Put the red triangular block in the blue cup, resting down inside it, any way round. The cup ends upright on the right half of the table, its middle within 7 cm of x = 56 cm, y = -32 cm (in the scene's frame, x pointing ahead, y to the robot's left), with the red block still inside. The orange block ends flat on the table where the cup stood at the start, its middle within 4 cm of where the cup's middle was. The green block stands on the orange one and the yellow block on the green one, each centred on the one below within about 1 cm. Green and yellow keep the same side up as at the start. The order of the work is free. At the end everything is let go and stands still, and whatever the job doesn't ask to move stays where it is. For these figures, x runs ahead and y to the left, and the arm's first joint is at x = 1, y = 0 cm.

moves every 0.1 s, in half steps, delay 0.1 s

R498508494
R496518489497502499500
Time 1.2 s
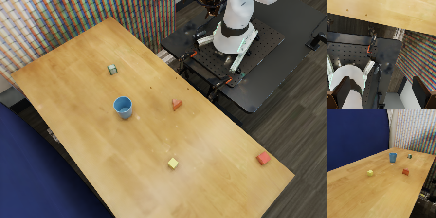C563 R522635415490595529419476553088e612560480

R488542464493506498500
R481564437487510498500
R473596412482516497480
R470616398482518496480
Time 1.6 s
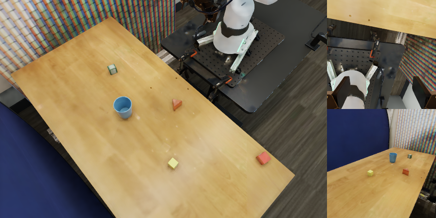C563 R520640410491596525420478556087e609558478

R468638391481520494483
R467652389483520493492
R468664386483522493500
R468672384483522493500
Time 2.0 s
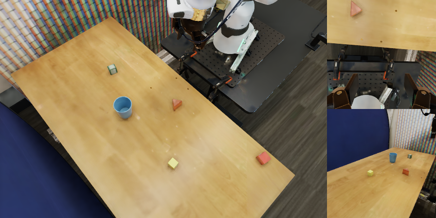C563 R515662393494599514425487565069e593548463

R468672384483522493500
R468672384482522491500
R468660393485520492500
R469652401485518492500
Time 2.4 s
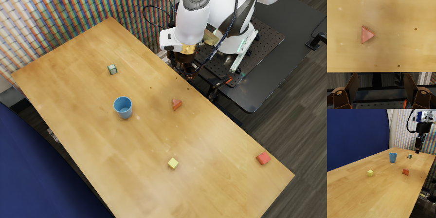C563 R511683380497600506430494571068e575544445

R475632424490514495500
R482614447494510496500
R489582466497506497500
R490556476
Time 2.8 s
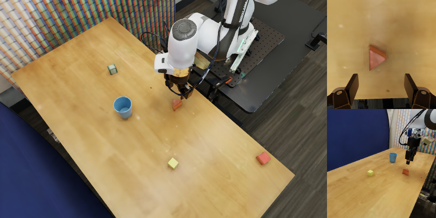C563 R509705371501600501434500575068e555549427

R490528482
R489510487
R490500489
R491498491
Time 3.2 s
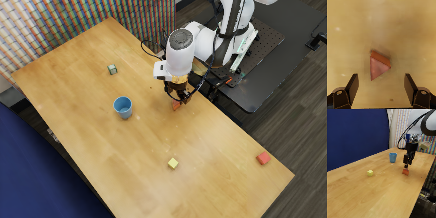C563 R509708369501600501434500576068e550551422

R494498494
R497500497
hold
hold
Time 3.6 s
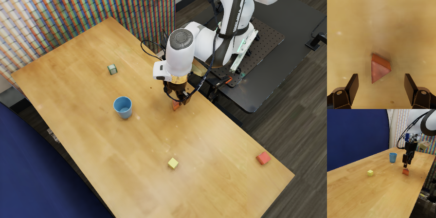C563 R508708368500600500435500576068e550551422

hold
R501518502
R501534504
R501544504
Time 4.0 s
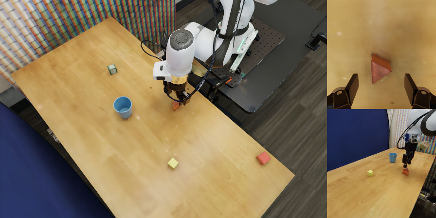C563 R508709368500600500435500576068e549552421

R499548504
R499540503
R497530499
R497518497
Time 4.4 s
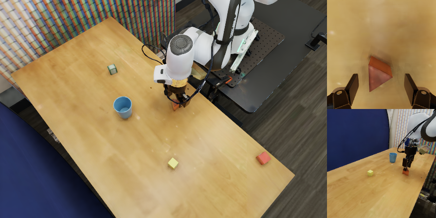C563 R508716369500600500435500576068e545555418

R497508497
hold
hold
hold
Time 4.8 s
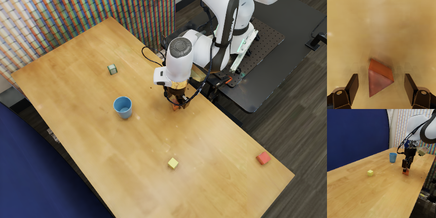C563 R508717369500600500435500576068e544556416

hold
R501498502500500500460
R501496502500500500460
R501496502500500500460
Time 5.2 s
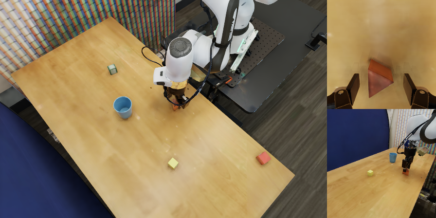C563 R508717369500600500435500576056e544556416

R501496502500500500460
R501496502500500500460
R501496502500500500462
R492486501500500500465
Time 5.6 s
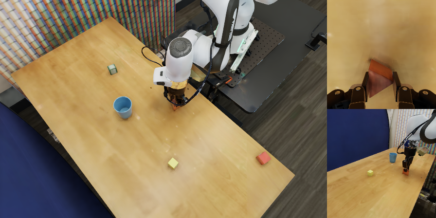C563 R508717369500600500435500576035e544556416

R485474499500500500465
R444448491500500500465
R411424487
R372400484
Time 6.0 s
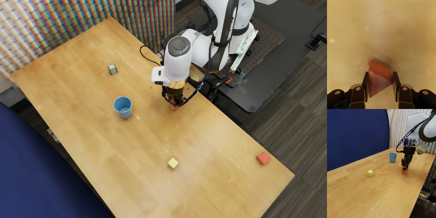C563 R502712367499600499436500577035e545555418

R350386480
R343386479
R344394474500496494490
R347420471500496494490
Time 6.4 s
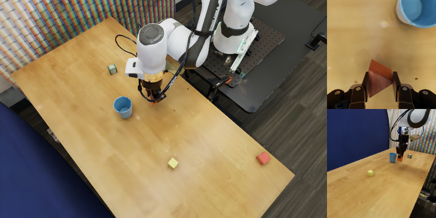C563 R478695364497600500437498577035e544553423

R350446468499496492490
R376486470501496491490
R398516471501494489490
R437540475501494489490
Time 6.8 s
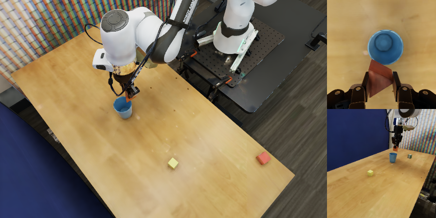C563 R457686361496600500437497578035e539556422

R466550480499494490490
R487544485499496490490
R497534491499496492490
R499520492497496492490
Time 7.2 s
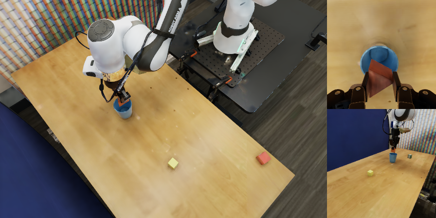C563 R453691359497600501437497577035e534560419

R500512494498496494490
R502508493496496495490
R502506493496496495490
R502506493496496495490
R502506493496496495490
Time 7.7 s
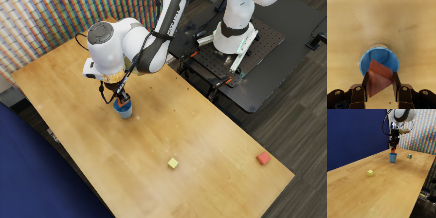C563 R453693359498600501437497577035e533561418

R502506493498496494490
R501506496
R501504497
hold
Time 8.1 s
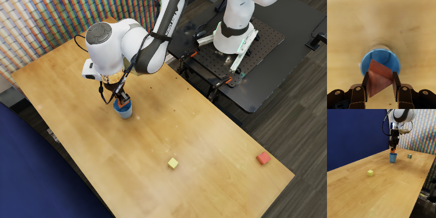C563 R452694359499600500435499576035e532562418

R504498499
R504498499
R504498499
hold
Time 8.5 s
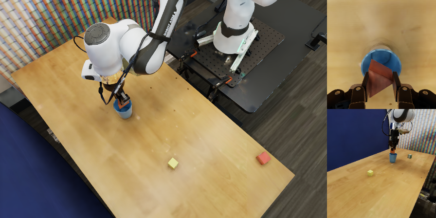C563 R453694358500600500435500576035e531562418

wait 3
R499520503
R496542501
R496556499
R492564496
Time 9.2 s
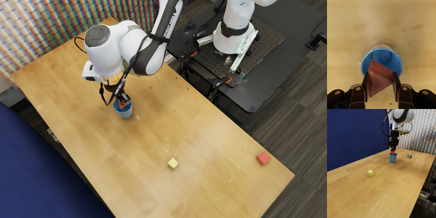C563 R454697359502600501435500576035e530564417

R487556494
R487544492497500505490
R485526492496500506490
R485514492496500506490
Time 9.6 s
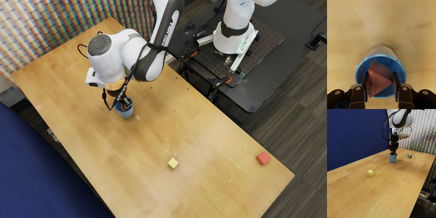C563 R454704359503600501435501576035e527567416

R487508494497500505514
R489506493497500505507
R489506493497500505507
R492506494497500505500
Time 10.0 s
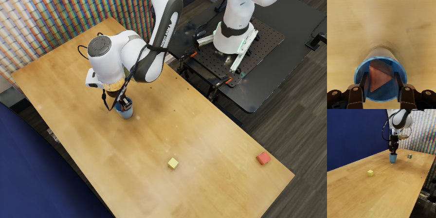C563 R453704359502600501435501576041e527567415

R492506494497500505500
R492506494497500505500
R494500496
R497490499
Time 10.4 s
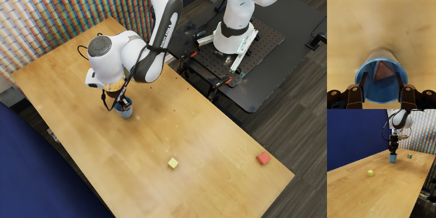C563 R452704358501600500435501576041e527567415

R503486501
R505480503
R506480504501500502540
R508478504501500502540
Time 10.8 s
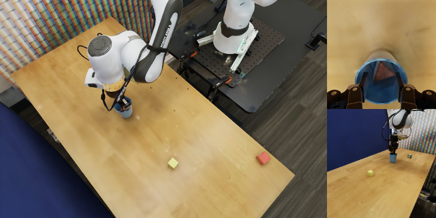C563 R452704358501600500435501576042e527567415

R508480506501500502540
R511490509502500499535
R513492508502500499526
R513492508502500499518
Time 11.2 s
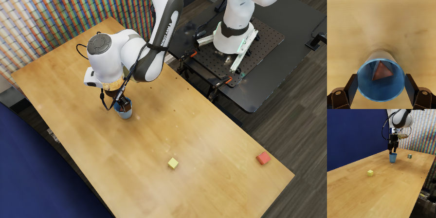C563 R452703358500600499435500576079e527567416

R513492508502500499509
R511492509
R511490507
R508490504
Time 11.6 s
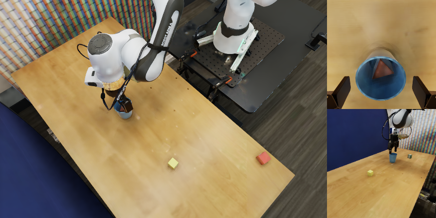C563 R453703358500600500435500576088e528566416

R505492503
R503496501
hold
hold
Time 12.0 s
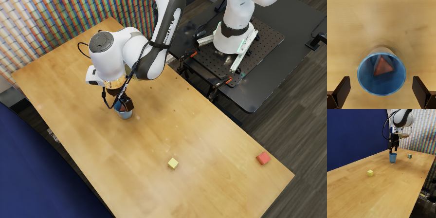C563 R453701358500600500435500576088e528565416

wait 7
R496520499
R495538497
R495550497
R492558494
R487552492
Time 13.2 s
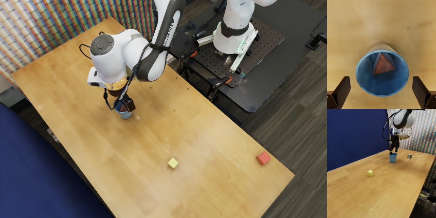C563 R455706360502600501435501576088e527567415

R482544489497500505500
R482530489497500505500
R482520489496500506500
R482512489496500506500
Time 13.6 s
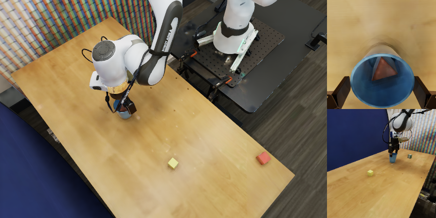C563 R455710360503600502435501576088e525569414

R484510489497500505500
R484510491497500505500
R484510491497500505500
R487508492497498505460
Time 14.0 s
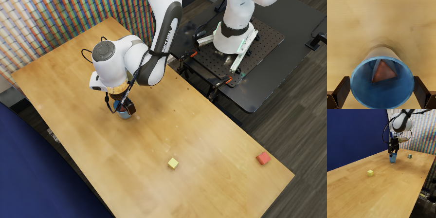C563 R454710359501600501435500576088e525569414

R492504494499498503460
R495502497499500503460
R497500499500500500460
R494490508500500500460
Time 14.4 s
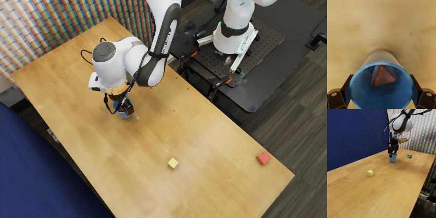C563 R453711358500600500435500576076e525570414

R489480516500500500460
R461466553
R439452588
R414454628
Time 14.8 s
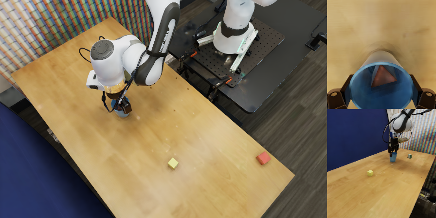C563 R449710361499600500436499577076e524570415

R402458655
R399470665500496494490
R402482661498494494490
R405496650497494492490
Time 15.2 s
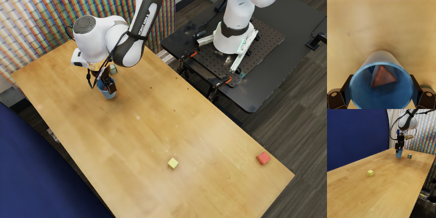C563 R430705388497600502437496578076e519570424

R403508640497494492490
R419516611495494491490
R433520584495494491490
R461518542493494492490
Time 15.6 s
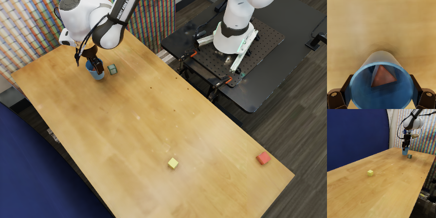C563 R416707410497600503437496577076e513574430

R483516512493496492490
R498508494494496494490
R504502488494496494490
R507496489494496494490
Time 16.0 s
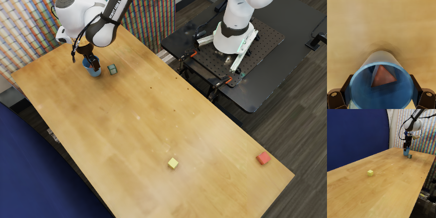C563 R413710413497600503437496577076e510577432

R507494489494496494490
R509494489494496494490
R509494489494496494490
R509494491494496494490
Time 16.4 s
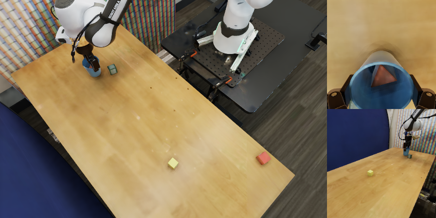C563 R413710412498600502436497577076e510577432

R506494494496496495490
R503496497
hold
hold
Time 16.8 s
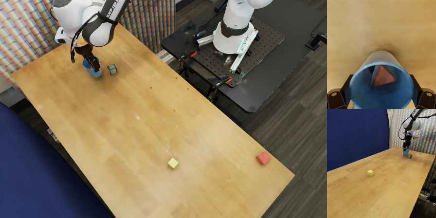C563 R413709411500600500435500576076e510577432

hold
hold
hold
hold
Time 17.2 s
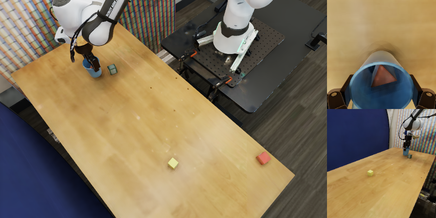C563 R413709411501600500435500576076e509578433

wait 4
R499506503
R496512501
R496514501
R494516502
R494514500501502502514
R492512501501502502512
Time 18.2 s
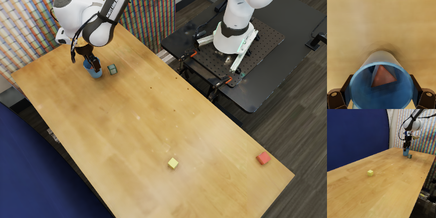C563 R414710411501600500435501576076e509578433

R492510501501502502512
R489508499499502503507
R492506501
R492506501
